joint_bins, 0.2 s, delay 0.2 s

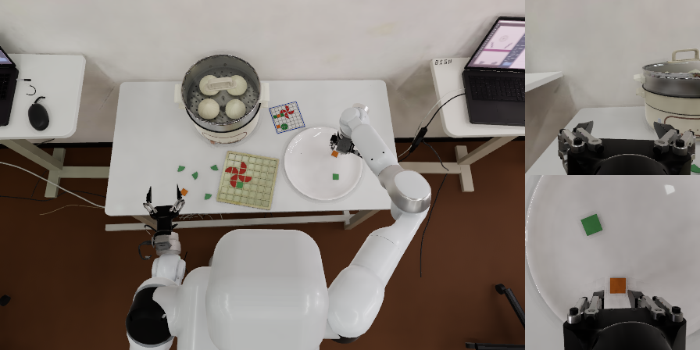R joints 10 54 -70 50 -29 40 -50, 589 -328 32, 5 -2 -100, 41 91 0, 37. L joints 106 -77 -34 -120 -8 -4 -11, 380 319 194, 97 15 -18, 14 -99 -8, 90. Camera 49 -21 1396, 30 0 -95, 2 -100 1

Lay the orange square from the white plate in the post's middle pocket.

126 131 128 124 127 128 131 103 128 128 128 128 128 128 128 255
